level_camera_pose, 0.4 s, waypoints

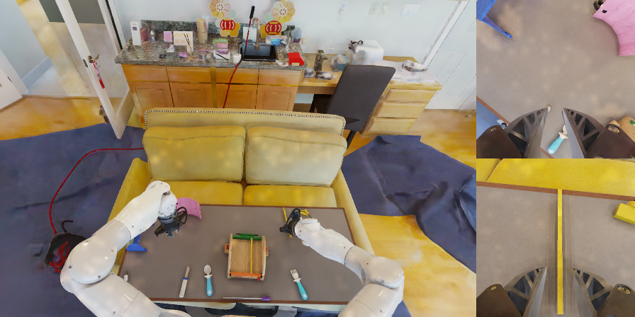R 306 1204 601, -7 87 49, 99 0 12, 25. L -249 1042 488, 0 100 -1, 72 1 70, 17. Camera 1451, 2 74 67, 100 -3 0
R576801400493587549599500512025 L438761372500600499572501570017

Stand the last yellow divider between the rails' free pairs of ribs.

R577805403494587549599500512026 L438761372500600499572501570016
